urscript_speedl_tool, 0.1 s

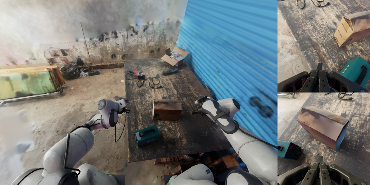R 429 812 542, -39 83 40, 85 15 51, 0. L -122 814 567, 34 83 44, 89 -14 -43, 0. Camera 1149, -1 72 70, 100 2 0

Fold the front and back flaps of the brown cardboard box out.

speedl(in_tool([0.017, 0.071, 0.024, 0.15, -0.01, -0.18]), a=5) # right
rq_move(254) # right
speedl(in_tool([0.070, 0.037, 0.085, -0.12, 0.02, 0.15]), a=5) # left
rq_move(255) # left
